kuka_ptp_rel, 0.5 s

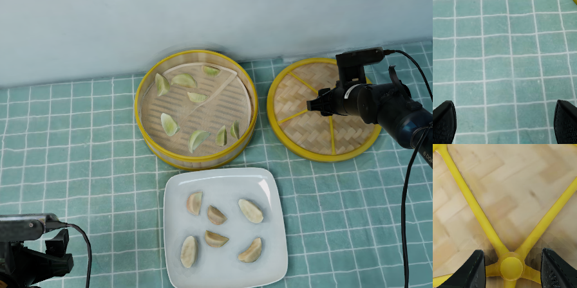R joints -1 118 -78 -1 24 0, 493 -288 56, 49 1 -87, 2 -100 0, 35. L joints -1 58 -34 -12 33 12, 264 268 173, 60 -7 -79, -11 -99 0, 64. Camera 149 8 773, 36 -5 -93, -14 -99 0

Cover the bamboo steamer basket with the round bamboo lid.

R: PTP_REL {A1 -0.01, A2 -0.02, A3 0.18, A4 0.00, A5 -0.16, A6 -0.02}
R: GRIP(35.6)
L: GRIP(63.8)
